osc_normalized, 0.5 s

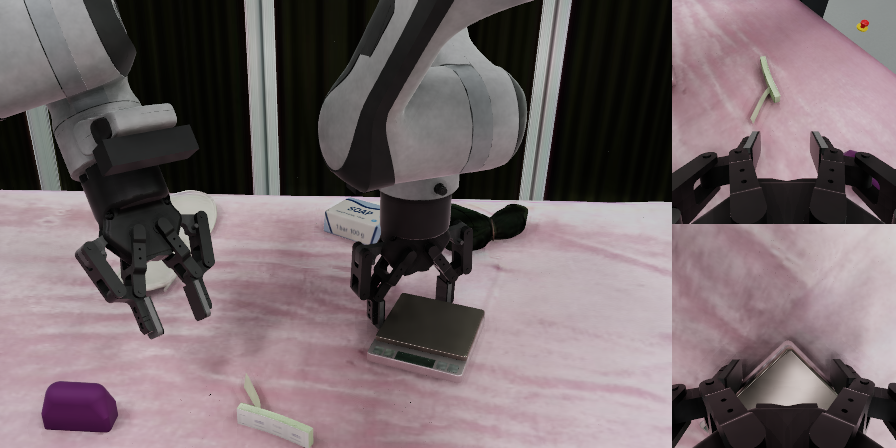R 583 -52 11, -1 -1 -100, 52 -85 0, 77. L 442 173 84, -44 -45 -78, -78 62 9, 45. Camera -133 -56 485, 88 11 -46, 13 -99 0

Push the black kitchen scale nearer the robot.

[-0.424, -0.176, 0.004, 0.000, 0.000, 0.000, -0.83, 0.210, -0.304, -0.018, 0.026, 0.060, -0.496, -0.05]
